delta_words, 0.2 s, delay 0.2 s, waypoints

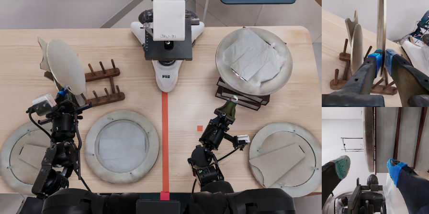R 203 877 331, 50 0 86, 0 100 0, 51. L -271 790 340, -13 22 97, 91 -35 20, 3. Camera 998, -1 94 34, 100 1 0

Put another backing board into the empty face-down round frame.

R right 0 tipaway 0 close 1 L right 4 up 4 near 5 tipaway 1 cw 1 tipleft 2 close 3
